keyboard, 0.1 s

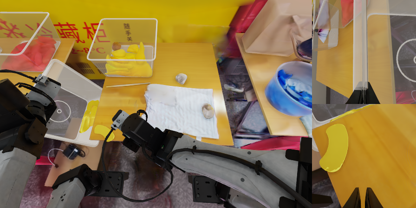R -125 487 131, -65 66 38, 50 1 86, 8. L -416 366 199, -66 46 59, 55 83 -4, 3. Camera 547, -2 90 44, 100 2 0

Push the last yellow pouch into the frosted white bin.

R> a10 f1 s2 x4 L> x3
